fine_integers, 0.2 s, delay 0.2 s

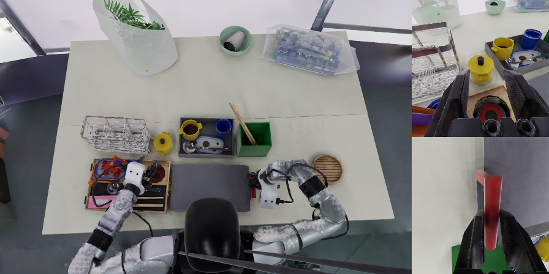R 208 -147 76, 2 34 -94, 4 94 34, 15. L 280 188 140, 87 -34 -35, -38 -93 -3, 38. Camera -26 20 1103, 37 -1 -93, -3 -100 0
20814,-14740,7603,733,30846,5418,1510,28006,18843,14043,23806,-4949,16707,3843

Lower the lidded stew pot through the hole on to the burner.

20806,-14716,7604,733,30846,5430,0,29134,17450,10186,25976,-4956,13283,3784
